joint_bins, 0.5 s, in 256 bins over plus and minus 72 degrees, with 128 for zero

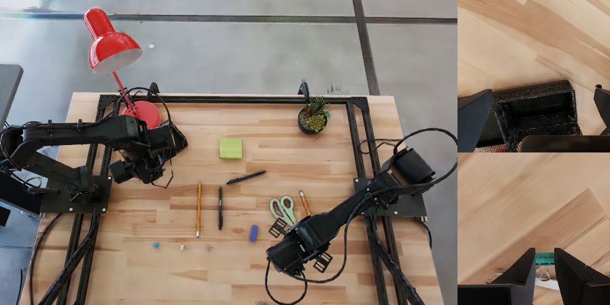R joints 32 105 71 -56 1 -21, -165 -184 55, 1 -1 -100, 61 79 0, 14. L joints 15 76 55 -68 0 75, 57 255 112, 1 -1 -100, -49 87 -1, 79. Camera -304 7 1029, 41 0 -91, 1 -100 0

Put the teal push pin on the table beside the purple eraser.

118 157 165 120 127 63 26 128 128 128 128 128 128 255
